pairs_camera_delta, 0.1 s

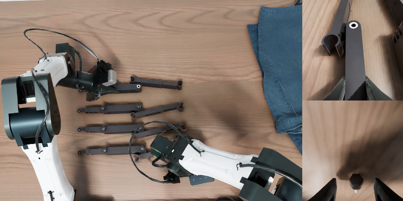R 165 197 871, 42 24 87, -18 -92 34, 39. L -116 -40 954, 82 17 55, 4 94 -35, 19. Camera 907, -2 -34 -94

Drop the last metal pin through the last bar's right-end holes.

R: position x=-1 y=+0 z=+2 rotation rx=+0.1 ry=-0.1 rz=+0.1 grip=-1 | L: position x=+0 y=+0 z=+0 rotation rx=+0.0 ry=-0.1 rz=+0.1 grip=-8
